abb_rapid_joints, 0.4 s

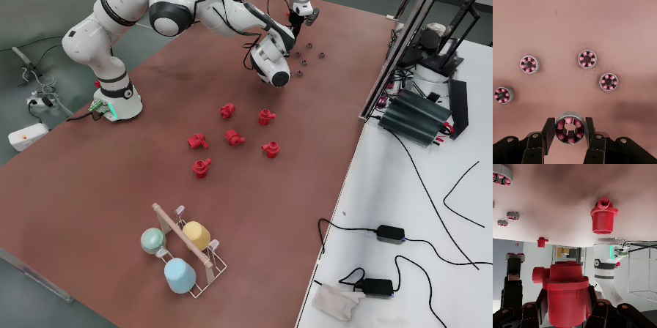R joints 9 50 27 -92 68 114 41, 462 39 173, -44 87 -23, -88 -47 -9, 49. L joints -21 22 -16 -113 10 134 -40, 513 189 146, 3 2 -100, -1 -100 -2, 36. Camera 853 -1126 859, -22 56 -80, 89 44 6
T_ROB_R: MoveAbsJ [8.9,49.7,27.1,-92.3,68.0,114.5,41.1], vmax, fine, tool0;
T_ROB_R: g_MoveTo 49.5;
T_ROB_L: MoveAbsJ [-20.8,22.1,-15.7,-113.3,9.7,134.5,-40.1], vmax, fine, tool0;
T_ROB_L: g_MoveTo 35.5;

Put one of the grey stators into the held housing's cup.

T_ROB_R: MoveAbsJ [9.7,50.4,29.6,-93.7,74.9,119.5,41.8], vmax, fine, tool0;
T_ROB_R: g_MoveTo 9.8;
T_ROB_L: MoveAbsJ [-23.0,17.0,-16.7,-108.4,4.8,124.2,-50.1], vmax, fine, tool0;
T_ROB_L: g_MoveTo 0.0;
